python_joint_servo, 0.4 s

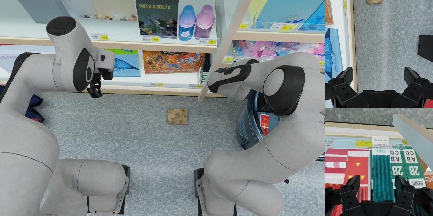R joints -36 29 27 -140 3 188 115, 557 -302 103, 39 12 -91, -8 99 10, 59. L joints 0 -41 1 -152 -1 113 45, 341 247 390, 3 -2 -100, -100 0 -3, 85. Camera -14 5 1114, 34 1 -94, 4 -100 1
right.servo_j([-0.626, 0.514, 0.469, -2.446, 0.046, 3.280, 1.999])
right.gripper.move(0.059)
left.servo_j([-0.008, -0.709, 0.017, -2.658, -0.013, 1.980, 0.790])
left.gripper.move(0.085)

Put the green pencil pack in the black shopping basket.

right.servo_j([-0.644, 0.504, 0.484, -2.457, 0.046, 3.283, 1.995])
right.gripper.move(0.010)
